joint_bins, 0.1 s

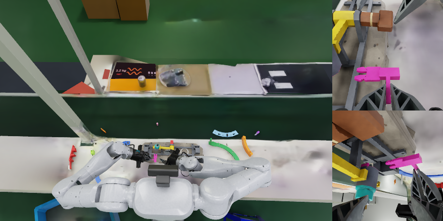R joints -34 -31 -15 -132 -122 -12 21, 283 32 141, 41 73 -55, -87 50 1, 45. L joints 88 -25 -56 -111 -21 8 -52, 273 111 89, 3 -75 -66, -100 -3 -1, 5. Camera -124 -32 1317, 53 4 -85, 3 -100 -2

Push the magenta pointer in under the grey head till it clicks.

128 128 128 128 128 128 128 140 125 125 130 130 131 128 124 0
